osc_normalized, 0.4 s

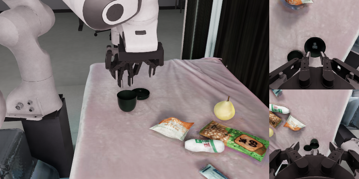R 342 -2 251, -2 38 -93, -100 -5 0, 85. L 325 218 115, 0 0 -100, -93 -37 0, 29. Camera 302 -596 538, 6 87 -49, 100 -7 0

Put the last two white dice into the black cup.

[0.000, 0.000, 0.000, 0.000, 0.000, 0.000, -1.00, 0.002, -0.002, 0.315, 0.000, 0.000, 0.000, -1.00]
